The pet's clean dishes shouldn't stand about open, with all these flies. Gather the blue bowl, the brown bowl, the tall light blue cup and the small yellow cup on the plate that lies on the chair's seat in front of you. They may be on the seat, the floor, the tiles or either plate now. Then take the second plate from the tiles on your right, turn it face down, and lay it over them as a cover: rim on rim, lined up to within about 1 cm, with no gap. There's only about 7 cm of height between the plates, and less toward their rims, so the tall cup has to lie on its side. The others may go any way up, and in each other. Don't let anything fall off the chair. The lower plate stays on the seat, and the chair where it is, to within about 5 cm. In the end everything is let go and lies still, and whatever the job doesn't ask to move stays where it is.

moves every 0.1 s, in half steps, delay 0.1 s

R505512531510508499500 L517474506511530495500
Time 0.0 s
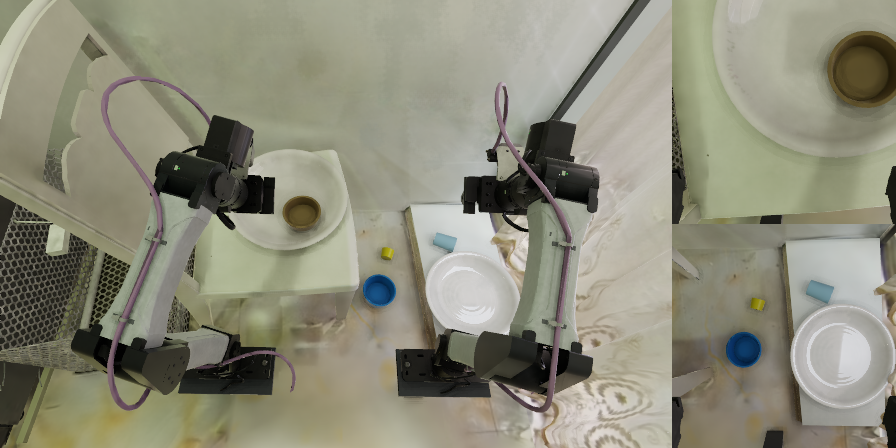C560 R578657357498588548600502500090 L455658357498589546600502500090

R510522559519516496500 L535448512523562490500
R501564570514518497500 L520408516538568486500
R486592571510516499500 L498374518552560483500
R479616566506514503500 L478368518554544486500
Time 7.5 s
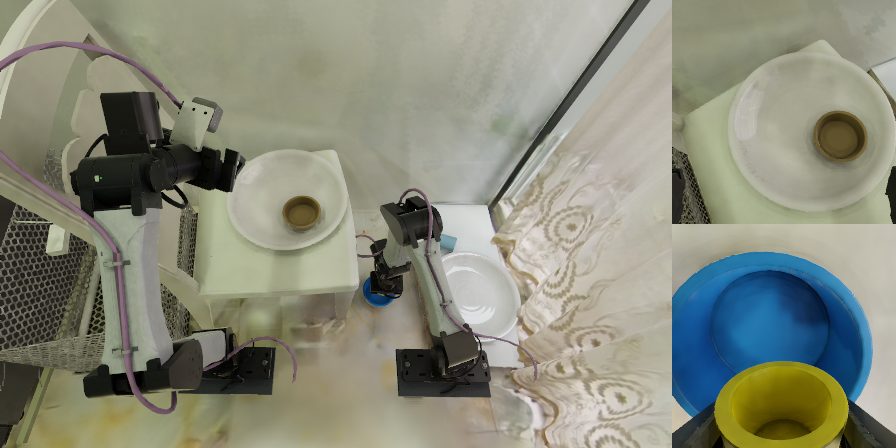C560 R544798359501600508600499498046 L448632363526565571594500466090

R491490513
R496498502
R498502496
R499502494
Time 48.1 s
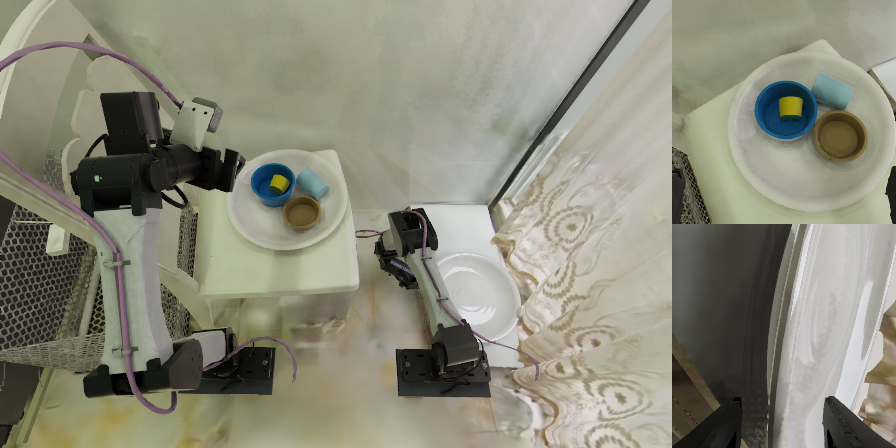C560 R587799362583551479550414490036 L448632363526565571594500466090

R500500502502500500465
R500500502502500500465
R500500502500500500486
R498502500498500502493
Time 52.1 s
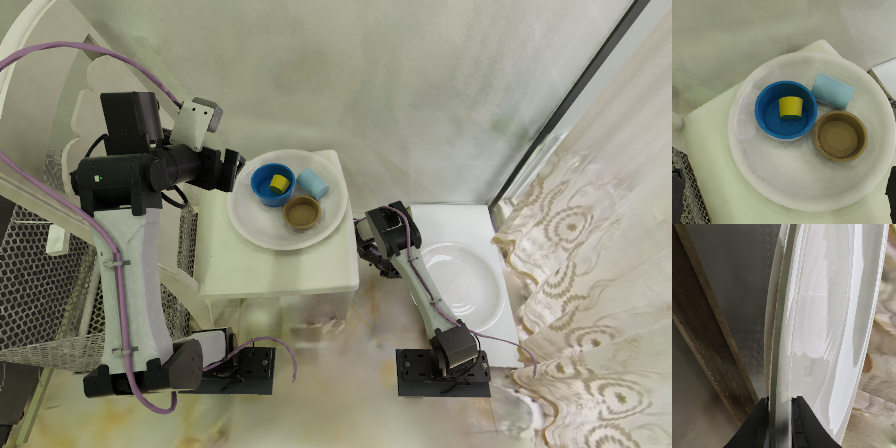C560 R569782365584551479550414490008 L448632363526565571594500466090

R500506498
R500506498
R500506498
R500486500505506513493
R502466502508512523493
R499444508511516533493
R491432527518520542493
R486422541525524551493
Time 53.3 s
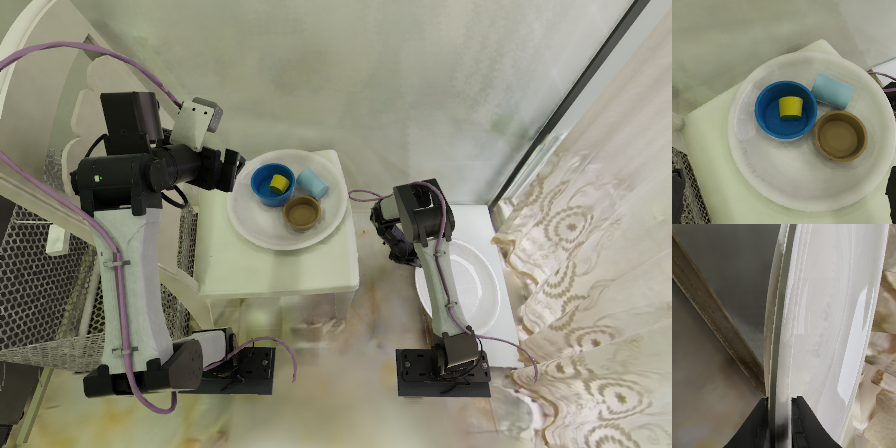C560 R571762366560575474570434472008 L448632363526565571594500466090

R477410530532530562493
R475408530534532560493
R474404533538534558493
R474402533540536557493
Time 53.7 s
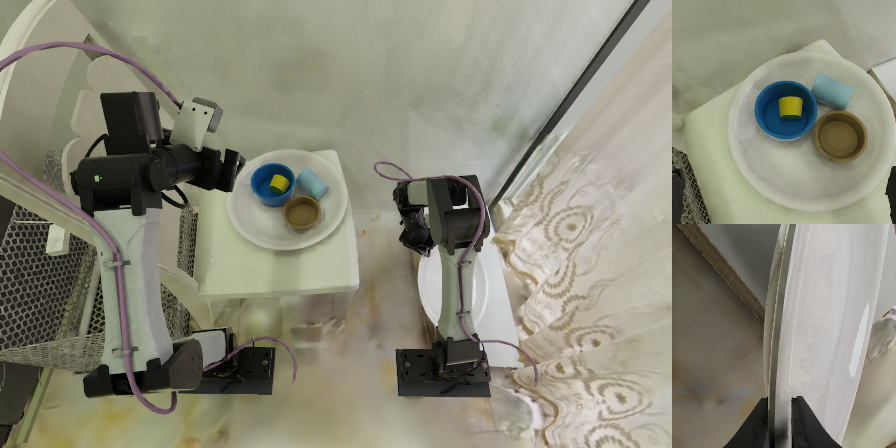C560 R571747368536590477577457453008 L448632363526565571594500466090

R475398531540536555493
R473396531543538553493
R471394531545540551493
R470394535547542549493
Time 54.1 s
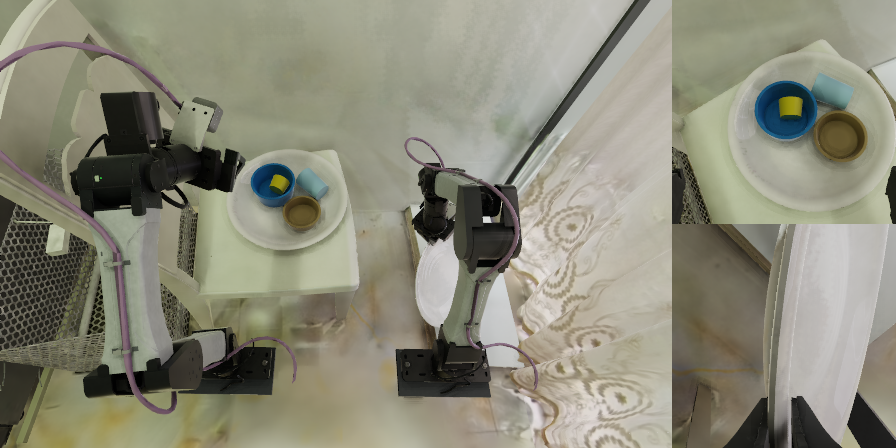C560 R571731370514598488573482435008 L448632363526565571594500466090

R470392539551544548493
R471392543555544546493
R473390547558546544493
R474388554562544543493
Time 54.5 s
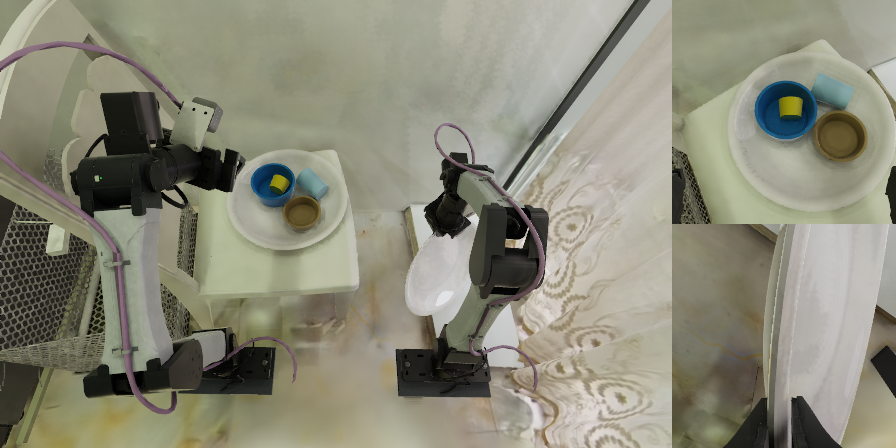C560 R571716370499600503559503419008 L448632363526565571594500466090

R476386560566544539493
R477384564572544538493
R480380570577544534493
R484376573581540533493
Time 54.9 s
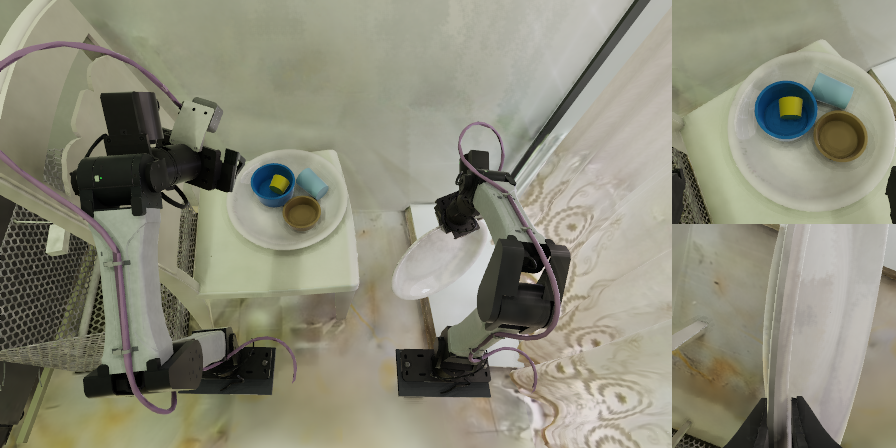C560 R571704368492597521538523410008 L448632363526565571594500466090

R487368581587538529493
R491362584594532526493
R493354586598528524493
R495346586602520521493
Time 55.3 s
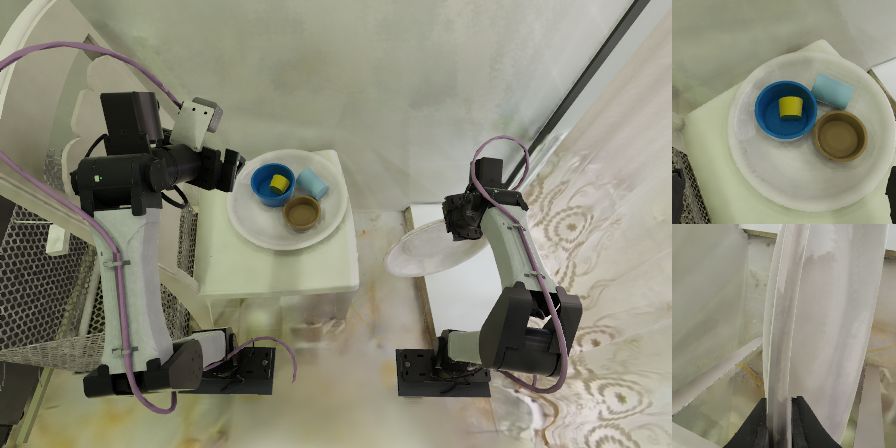C560 R571694367494590544517544412008 L448632363526565571594500466090

R499334586609514520493
R501324587613502518493
R501312585617490516493
R495300584619474517493
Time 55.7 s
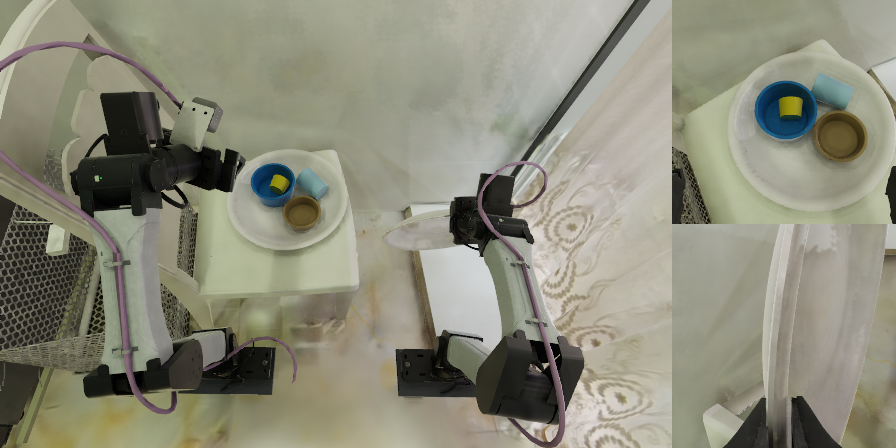C560 R574687368498576565504565424008 L448632363526565571594500466090

R484290579619460515493
R470280573617446514493
R459274564618436510493
R448272553614426508493
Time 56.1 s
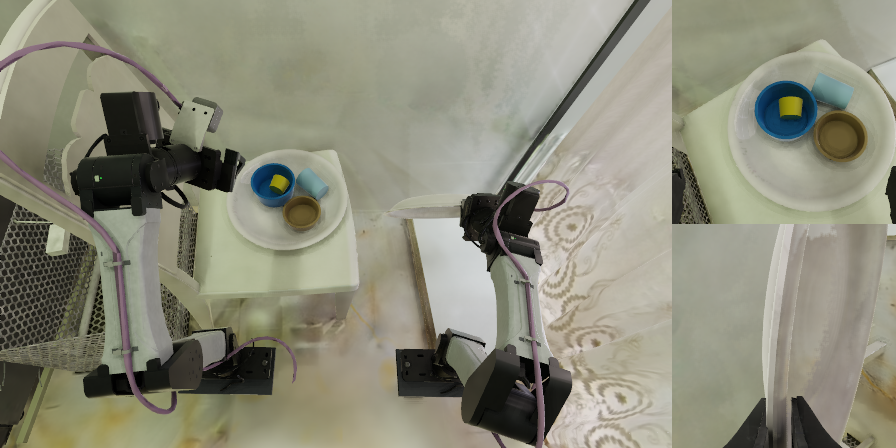C560 R577678372489557581496582442008 L448632363526565571594500466090

R439276542610420506493
R428284531604414505493
R420286518598410502493
R409282506596408502493
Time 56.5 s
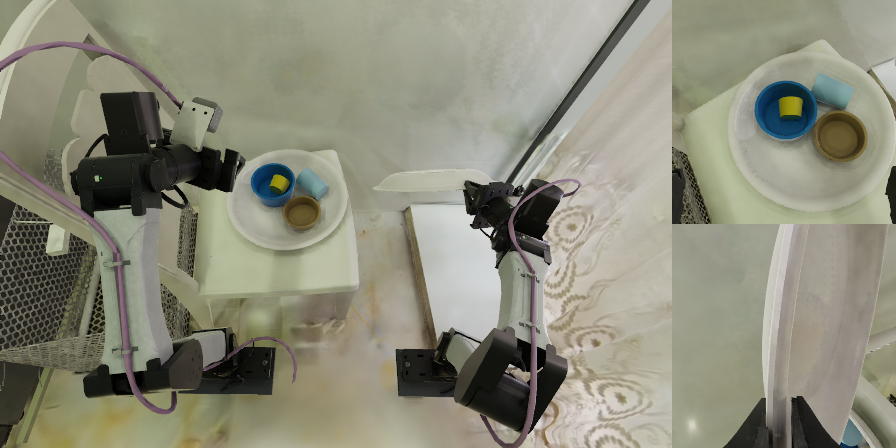C560 R575668377466535588491591460008 L448632363526565571594500466090

R404278496595406500493
R393284487593406498493
R382298475589406495493
R357318467581406493493
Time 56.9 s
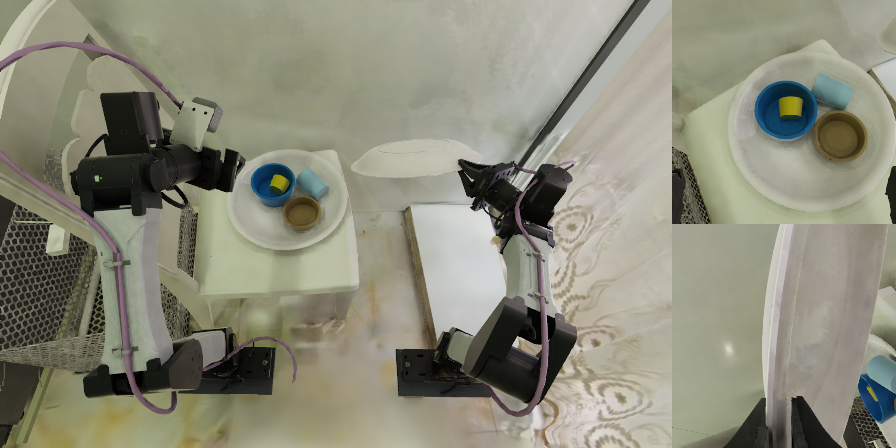C560 R567656383441513580484595473008 L448632363526565571594500466090

R335334458577404492493
R320354453572410489493
R321374447570424489493
R326394449566440489494
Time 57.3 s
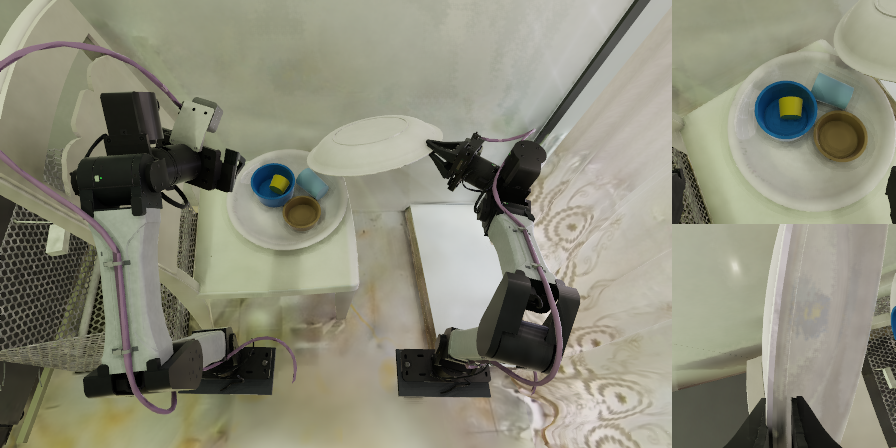C560 R545646386417500556484596477008 L448632363526565571594500466090

R338410457563454491493
R349422468561470494493
R359432481559484496493
R385432488558494500493
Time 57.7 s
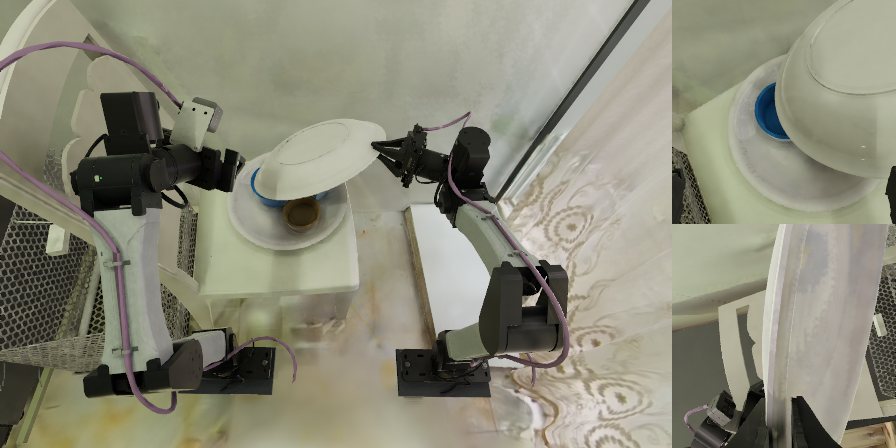C560 R516646382407501536492597476008 L448632363526565571594500466090

R408424492560498502494
R426410494564500507494
R428398494565498511494
R449382489567494515493
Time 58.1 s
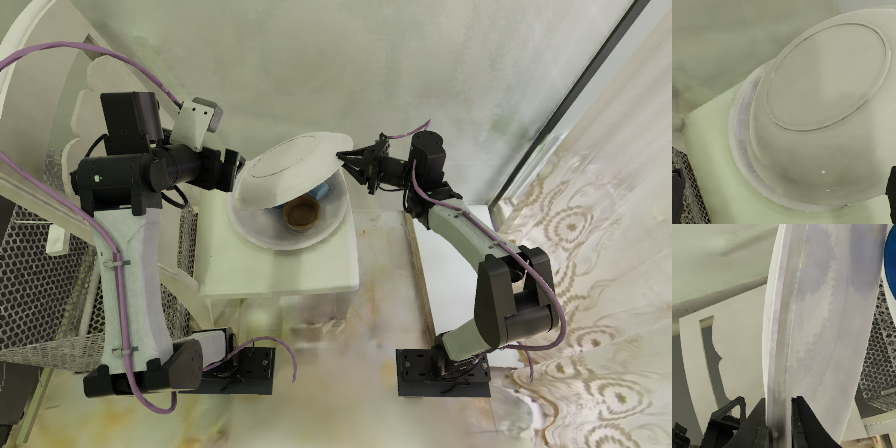C560 R501655383408509538499596473008 L448632363526565571594500466090

R469370485566490519493
R490358483566488521493
R492352481568486521493
R492352477568484523493
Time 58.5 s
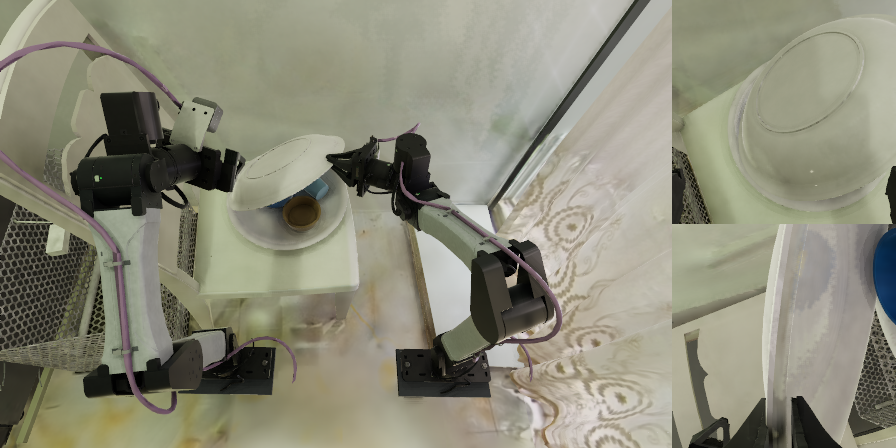C560 R497659384410513541501596473008 L448632363526565571594500466090

R491350475568482523493
R491358475564482523494
R493370473562482521494
R495388471556484520494
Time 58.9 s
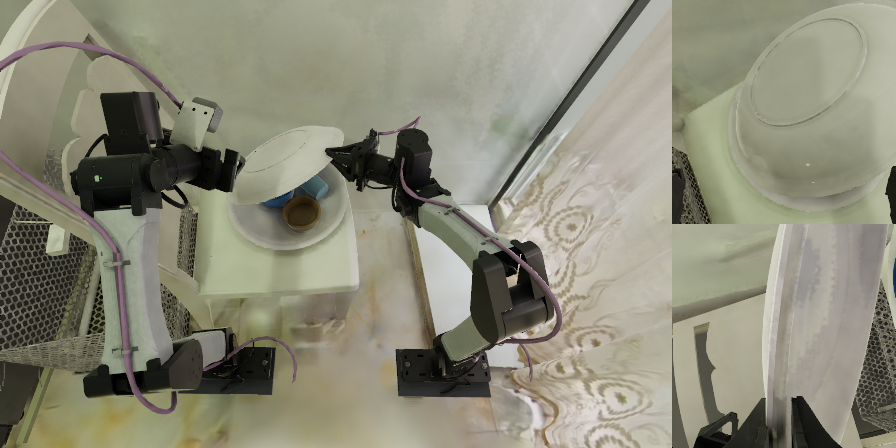C560 R496653384409508540500598479008 L448632363526565571594500466090

R497406474548488517493
R498418480542492517494
R501428488537498514494
R503438494533500512493
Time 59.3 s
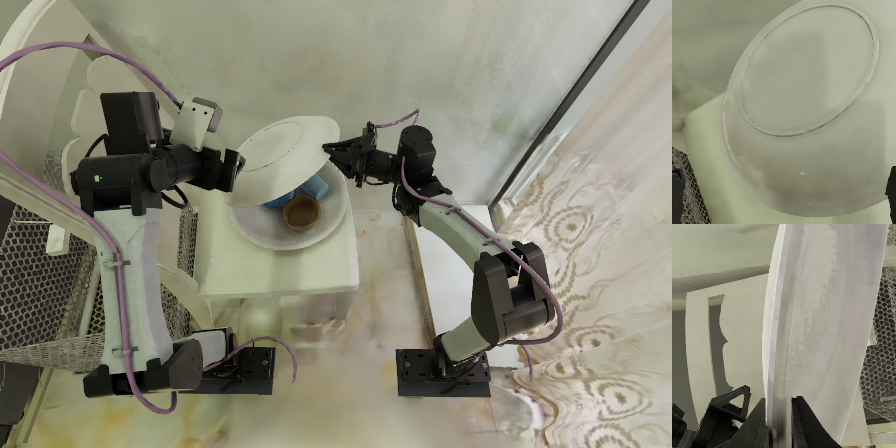C560 R495647382406501534497599488008 L448632363526565571594500466090

R504450498527504511494
R504462502521504508493
R504470502517504508493
R504478502514504505493
